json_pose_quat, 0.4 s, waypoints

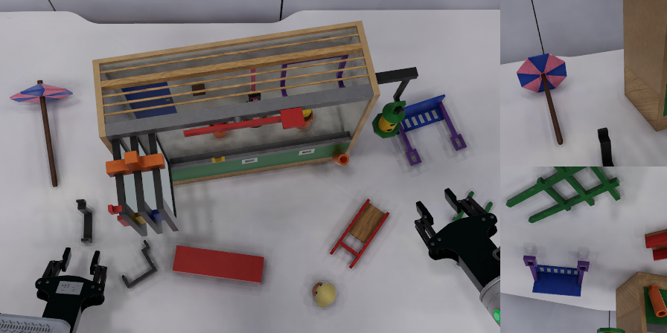R 321 -242 142, 82 28 -50, -38 92 -11, 34. L 270 249 56, 84 -3 -55, -11 -99 -11, 34. Camera 156 4 868, 30 0 -96, -1 -100 0
{"right": {"position": [0.321, -0.242, 0.142], "rotation": [0.496, -0.197, 0.844, 0.051], "gripper": 0.034}, "left": {"position": [0.270, 0.249, 0.056], "rotation": [0.022, -0.877, 0.076, -0.474], "gripper": 0.034}}

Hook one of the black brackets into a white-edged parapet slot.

{"right": {"position": [0.322, -0.242, 0.142], "gripper": 0.035}, "left": {"position": [0.265, 0.252, 0.036], "rotation": [0.013, -0.869, 0.002, -0.494], "gripper": 0.035}}
